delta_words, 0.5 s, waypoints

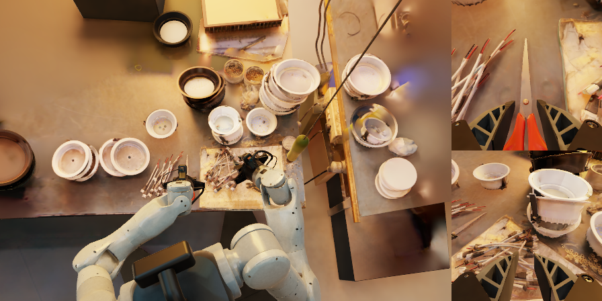R 44 1281 372, -48 68 55, 76 1 65, 18. L -154 1366 321, -1 88 47, 100 1 1, 27. Camera 1377, 0 95 31, 100 0 0

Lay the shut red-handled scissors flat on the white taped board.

R right 0 tipaway 0 close 1 L right 1 down 8 away 1 tipaway 0 close 1
